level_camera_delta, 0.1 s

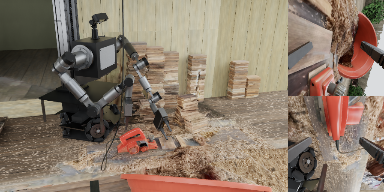R -117 758 1547, -11 99 -1, 13 1 -99, 92. L 168 875 1634, 39 48 -79, 20 -88 -43, 91. Camera 951, 0 34 94, 100 0 0

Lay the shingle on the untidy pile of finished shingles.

R498503499499500501501 L500502499500497500501
